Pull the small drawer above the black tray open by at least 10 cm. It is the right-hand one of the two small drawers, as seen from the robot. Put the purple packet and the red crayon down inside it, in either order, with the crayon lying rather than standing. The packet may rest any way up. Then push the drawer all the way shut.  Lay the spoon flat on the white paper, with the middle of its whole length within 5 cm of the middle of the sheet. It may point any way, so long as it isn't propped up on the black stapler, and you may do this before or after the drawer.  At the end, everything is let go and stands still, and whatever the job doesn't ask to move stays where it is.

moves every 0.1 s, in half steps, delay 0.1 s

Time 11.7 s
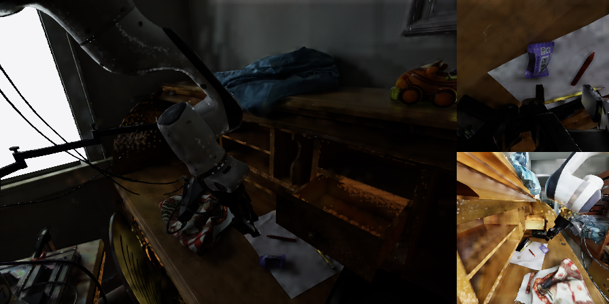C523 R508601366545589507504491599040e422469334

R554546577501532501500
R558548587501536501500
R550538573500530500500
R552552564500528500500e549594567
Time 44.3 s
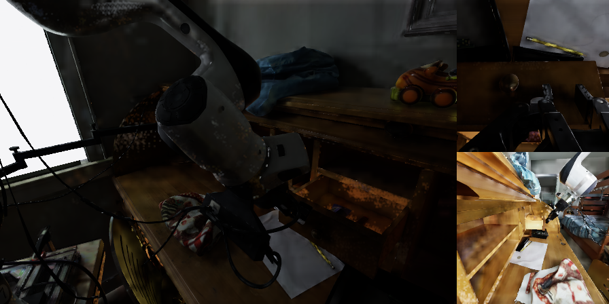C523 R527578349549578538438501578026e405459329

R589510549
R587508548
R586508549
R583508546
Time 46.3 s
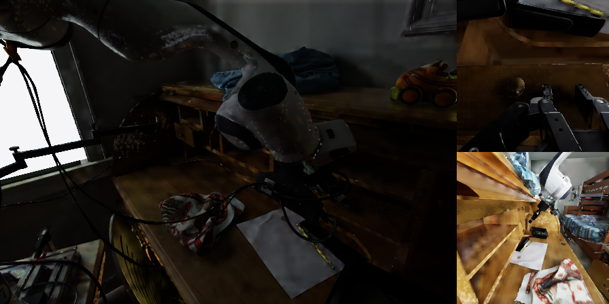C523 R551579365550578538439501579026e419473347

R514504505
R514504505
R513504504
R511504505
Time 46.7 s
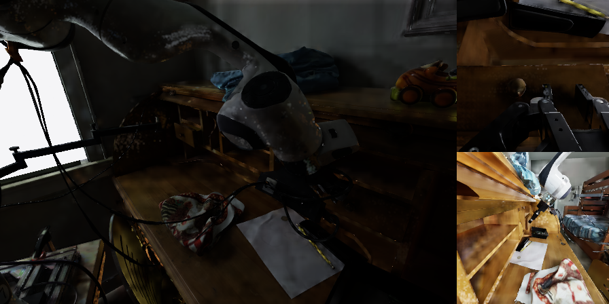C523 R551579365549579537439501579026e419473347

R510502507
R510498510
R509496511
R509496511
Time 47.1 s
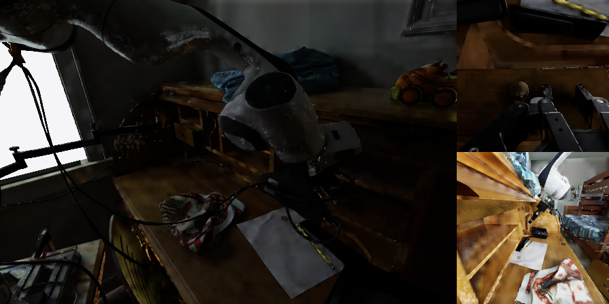C523 R551580365548579537439500579026e420474347

R509496511
R483494495
R457492478500498500500
R457492478
R437496464499508504500
R420498453499516507500
R408506448499530513500
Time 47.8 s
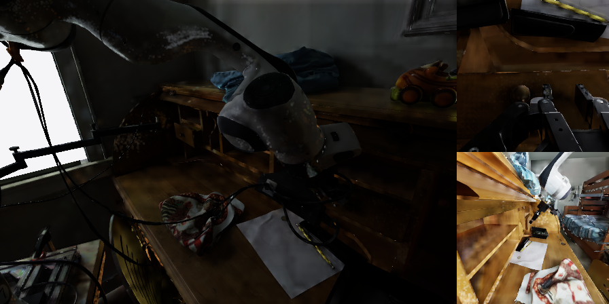C523 R550581363548580536441500581026e419473347

R401510450500538517500
R401516447502544518500
R403522442502548518500
R404528435500548520506
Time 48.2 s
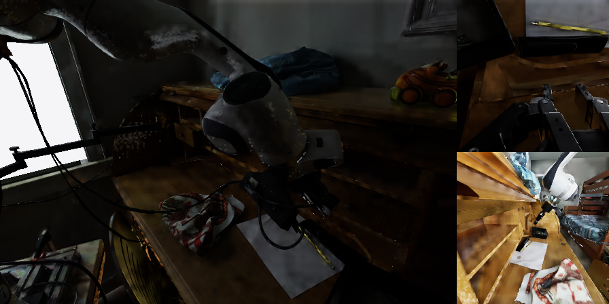C523 R543583357548583526458496590026e415470346

R405532428502550521506
R407536421502550521506e464472479
R406538416503550520500e469474481
R422526434503534514500
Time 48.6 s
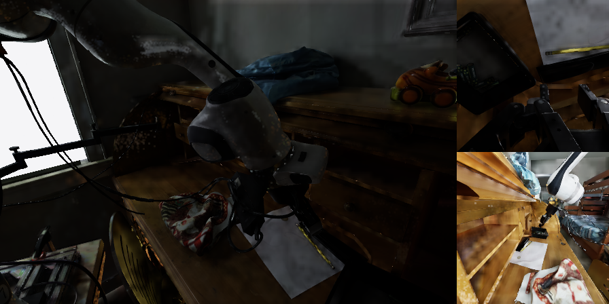C523 R534588348545588515483492598033e412469348

R424526435503534514500
R425530431502538516500
R432524443500530511500
R431530442500532514500
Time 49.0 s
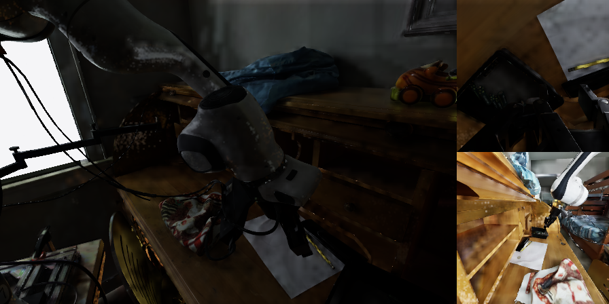C523 R528592339541591508502490600033e411469348

R431536436500538517500
R428544425500544520506
R426548421499548521506
R426550418499548524506
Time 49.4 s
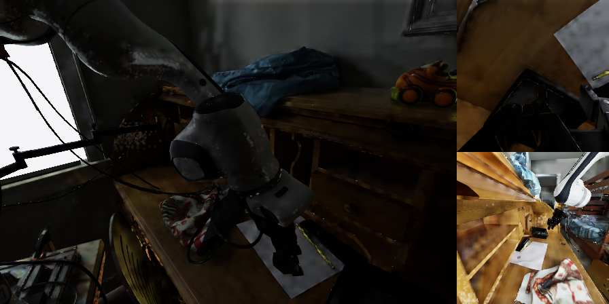C523 R523596331535594502522490597038e410470350

R426548418499550524500e500516525
R428546419499550521500e503518523
R428544419499550521500
R431546422500550523500
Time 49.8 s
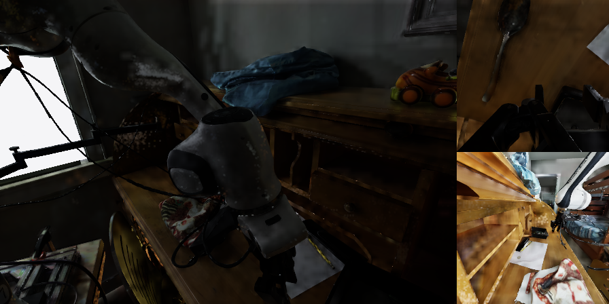C523 R516603321525597494547493588041e412474355

R435548423500550523500
R445558430502542518505
R456564439500532514505
R470550460500520508500
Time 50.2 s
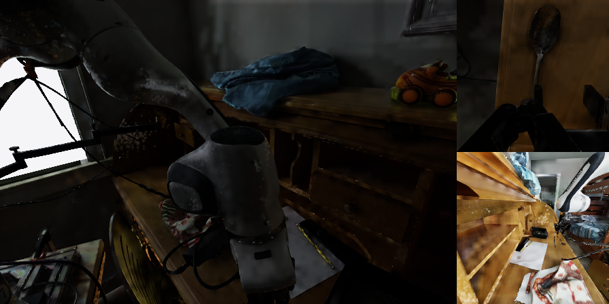C523 R509611311513599490567499575045e415478358

R481552476501512504500
R488550489504506501500
R491548495506504500500e528516491
R494542492
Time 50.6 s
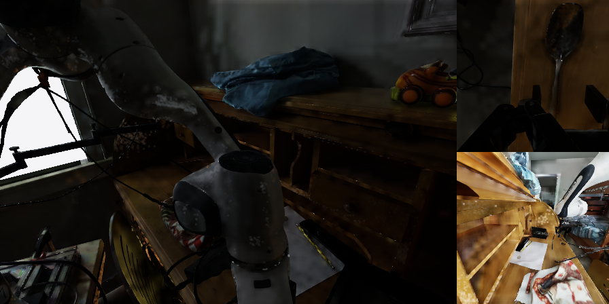C523 R507619307508599488571503570047e421484359

R496532490
R497522489503500494500
R496516490503498494500
R496514490503498494500
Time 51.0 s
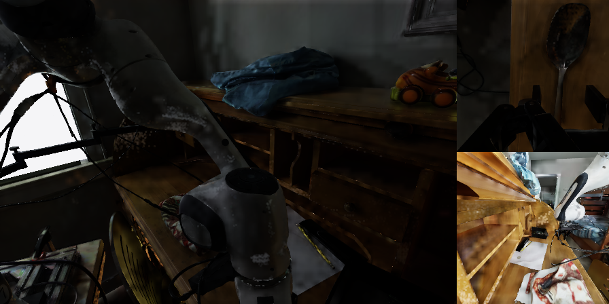C523 R508625307507599489572503569047e425487359

R494510492503498494500
R496510490500496494500
R494508489500496494500
R493504490500496494500
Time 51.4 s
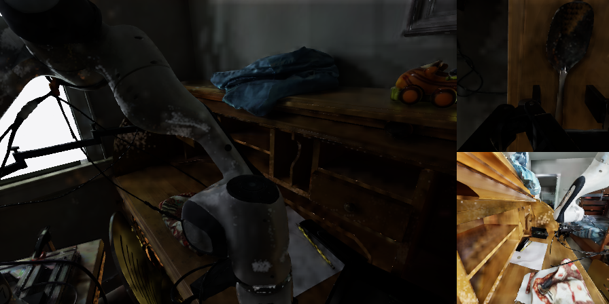C523 R508627307507599489573503569047e426489359

R493500490501498496500
R493494490503498494500
R493492490503498494500
R491492492503498494500
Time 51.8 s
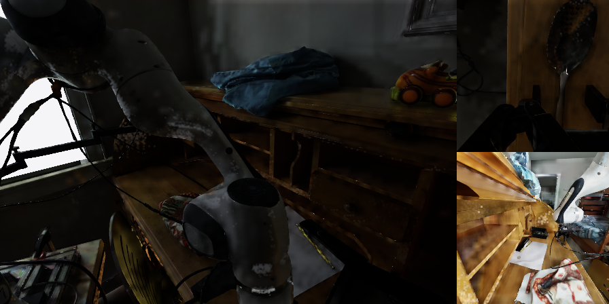C523 R508629307507599488572503569047e427490359

R490492493503496494500
R489492495
R487494496
R487494502
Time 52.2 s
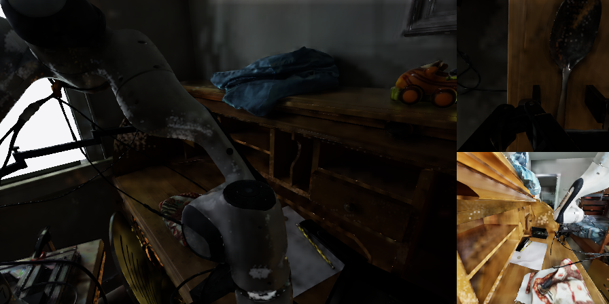C523 R508629305509599489572501570047e427490359

R490492504
R496492507
R497494506
R499496504
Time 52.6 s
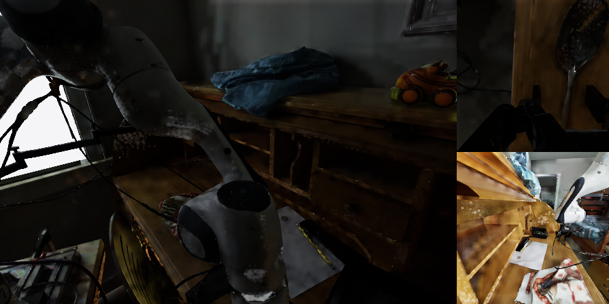C523 R507628305510599489571501570047e427488358

hold
hold
hold
hold
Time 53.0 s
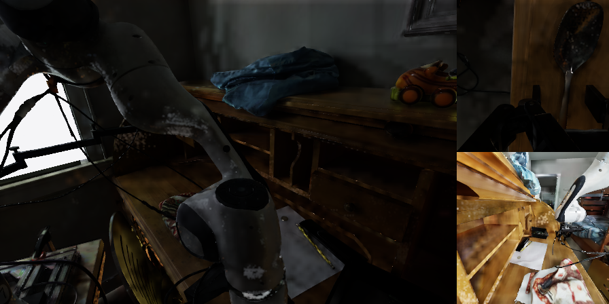C523 R507627306510599490571500570047e426487357

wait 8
R503502497499502501460
R503502497499502501460
R503502497499502501460
R501500499499502501467
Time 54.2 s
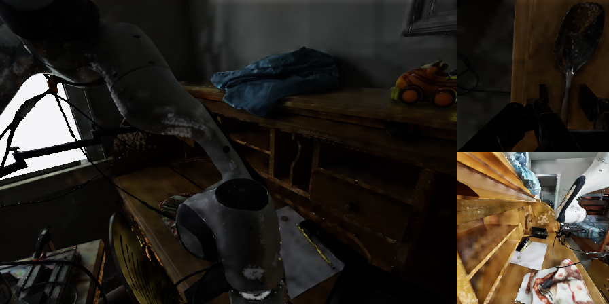C523 R507628306510599490571500570033e426487357

R503500500499502501476
R504500501500502500486
R503500500499500501492
R503500500499500501492
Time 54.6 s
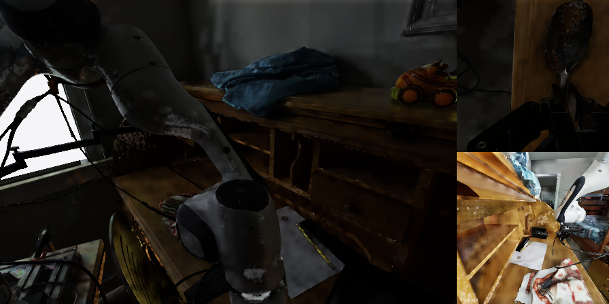C523 R507628306510599490571500570008e426488358

R501500501499500501492
hold
hold
hold
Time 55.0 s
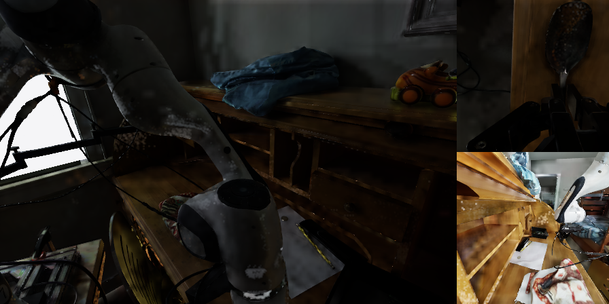C523 R507628306510599489572501570008e427488358

hold
R494470506
R493442510
R498424540504500496492
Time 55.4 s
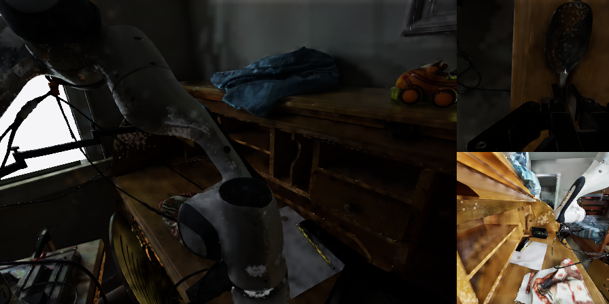C523 R508627305509599488571502570008e425488359

R497420569508500494492
R496440596515500493492
R496462608517500491492
R499480605518500493492
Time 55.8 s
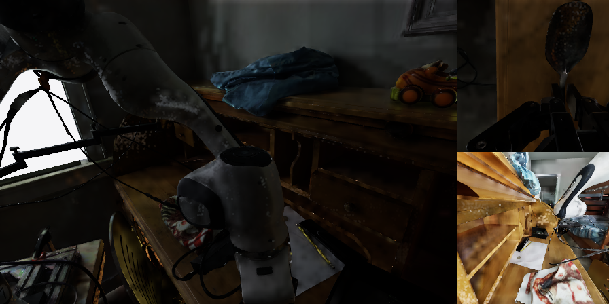C523 R511617314512599489571499570008e419484362

R496488571514502494492
R501492571513502493492
R510492579514502491492e491474478
R519490596517502488492e491476480
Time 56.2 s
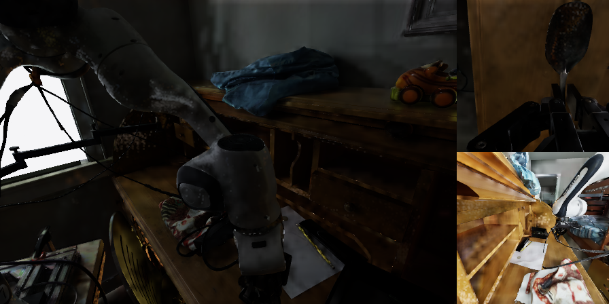C523 R511616325514599492571496570008e415482363

R517490577514502488492
R520486580514502488492
R521486584515502487492
R526486597517502486492
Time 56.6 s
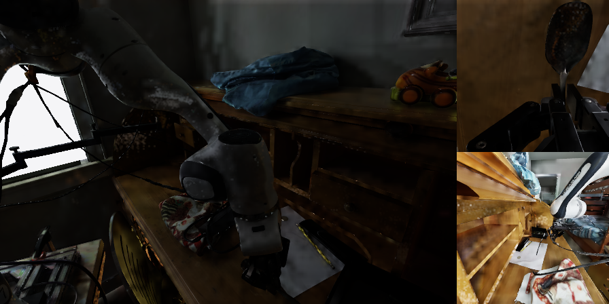C523 R513616336517599496571491570008e414482363

R518488576514502488492
R519488579514502488492
R521488582512504487492
R526488594514504486492
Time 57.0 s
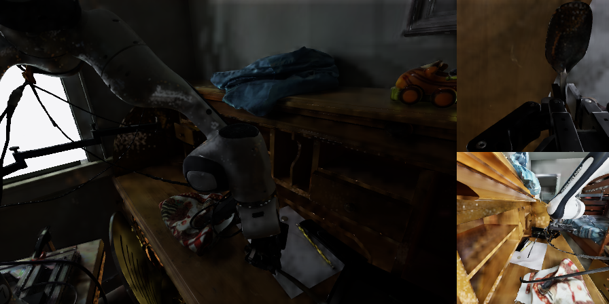C523 R516616348520598500570486570008e412482364

R521490573512502487492e500492492
R521492576512502487492e503496494
R523494577512504487492
R529492589514504488492
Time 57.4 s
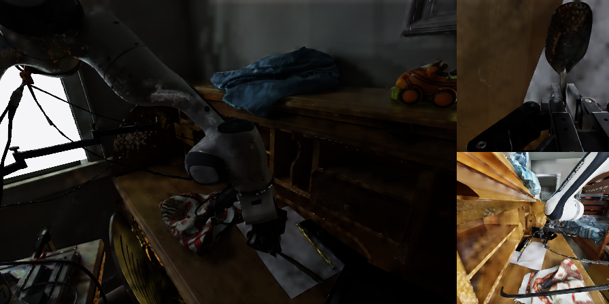C523 R518615359524597503569480570008e411483366

R525492566513504490492
R531506563511504488492
R532518556510504490492
R534526555508504489492
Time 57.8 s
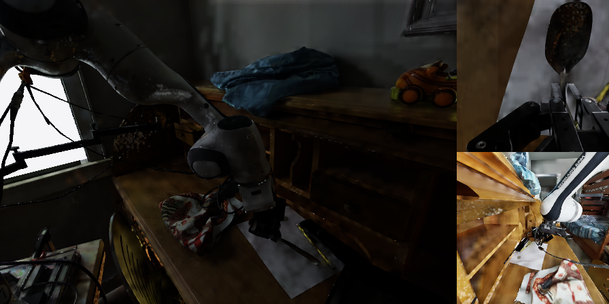C523 R521614370527596508568475569008e411484367

R536534540507504490492
R536536526505504491492
R533536515504504493493
R530530509503502494492
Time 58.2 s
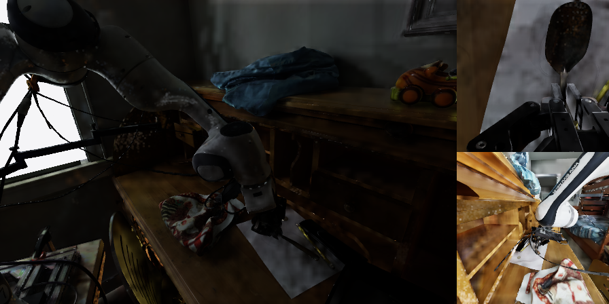C523 R523618376529595510568473568008e413488369

R527522509504502496493
R524518509506502494493e525514494
R520512511506502494493
R517512508506502494492
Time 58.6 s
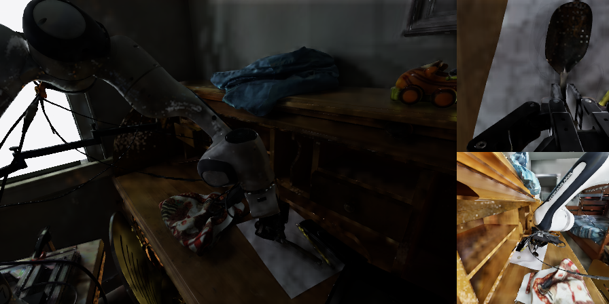C523 R525623377529595509568473568008e416493371

R514512505506502494492
R511512505506502494492
R510508504506502494492
R510502504506502494492
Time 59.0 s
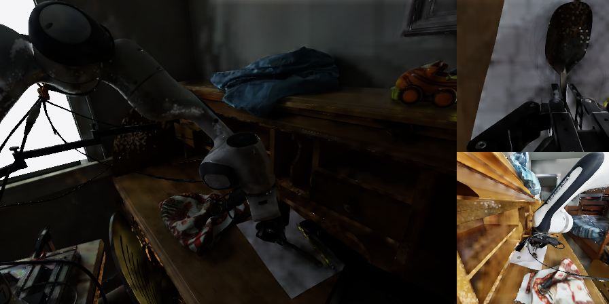C523 R526626378529595509569473567008e417494371

R511498503506500494492
R511496503506500494492
R511496503506500494492
R510496504504500493492
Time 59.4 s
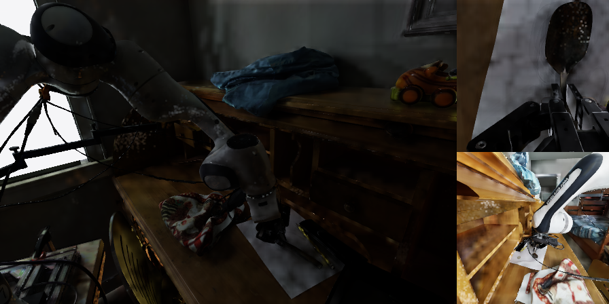C523 R526626377529595509569472567008e418494371

R507496504
R503496503
R500496503
R499496501
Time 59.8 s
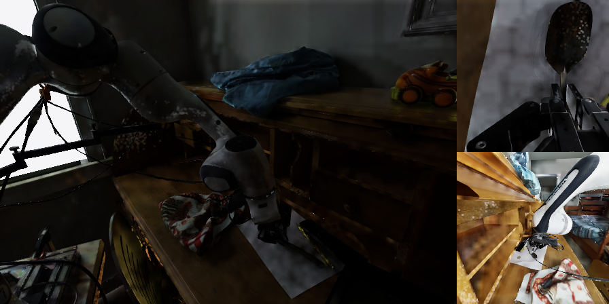C523 R527626378532594510569470566008e419495370

R499494501
R497494500
R497496500
R497496500
R497498500
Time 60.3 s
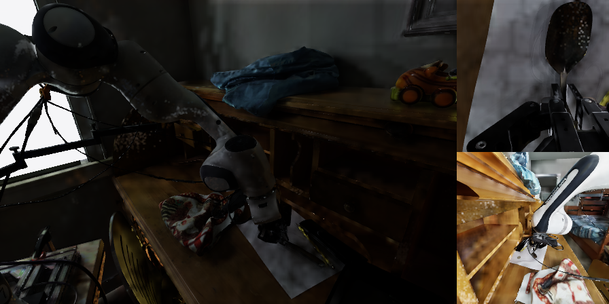C523 R528626378532594511568469567008e419495370

R496498499
R496500499
R496500499
R494500497
R494500497
R496500499
R496500499
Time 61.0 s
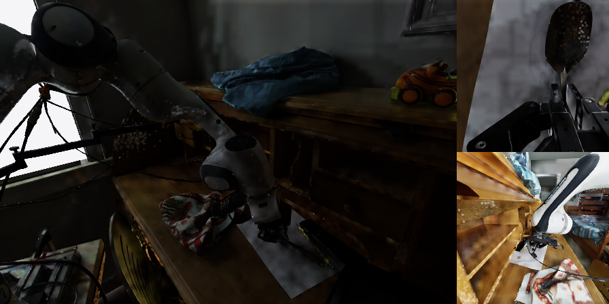C523 R528626378532594511568469566008e419494370

hold
hold
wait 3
R490474496499500501523
R481446493499500501523
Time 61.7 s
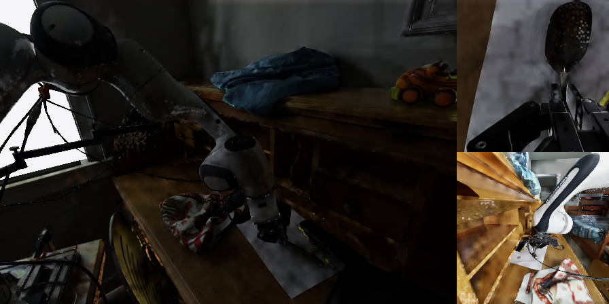C523 R527626378532594511568469566008e419494370

R460414478499500501535
R440392464500500503526
R418388449501502504536
R404390438503502506528
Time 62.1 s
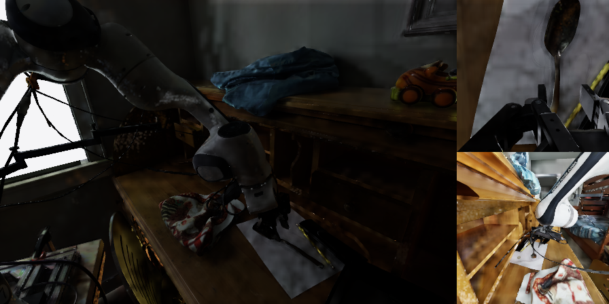C523 R525615375534594510567469568040e413485366

R397394431503504506538
R395396430501504504530
R420426453501504504521
R444458480503504503512e463444431
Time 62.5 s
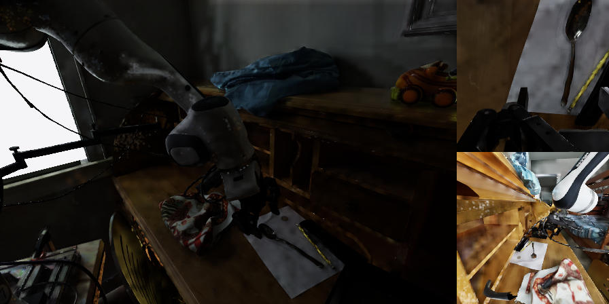C523 R513599364532594510567470568075e403470356

R472480495e485470458
R493488496
R506490497499506499500
R511490500499506496500
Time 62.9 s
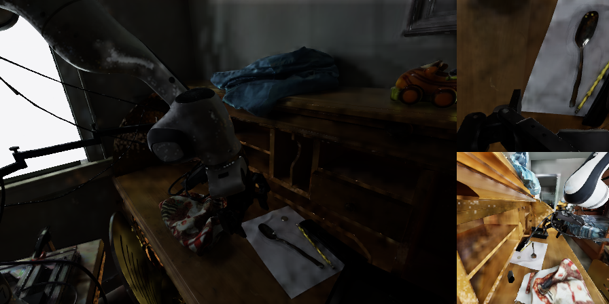C523 R506597363530595512567470568083e399464349

R511492500
R508494500
R506496500
hold
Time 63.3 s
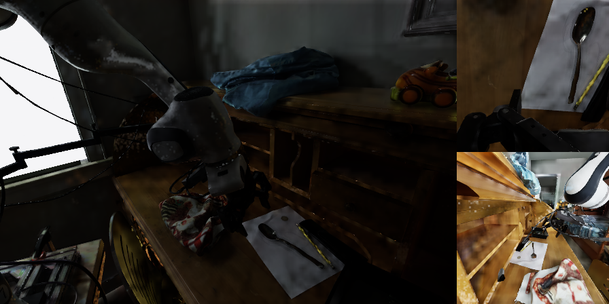C523 R507596363532594511568469567083e399464348

hold
hold
hold
hold
